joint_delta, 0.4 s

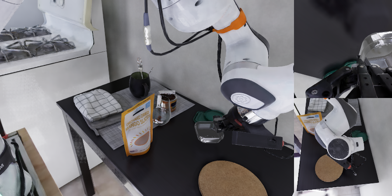R joints -30 46 1 -92 40 127 -105, 630 -233 51, 21 48 -85, -75 63 18, 3. Camera 86 -450 509, 56 63 -53, 75 -66 1

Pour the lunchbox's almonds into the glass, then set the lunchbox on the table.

R498528500514504514487526
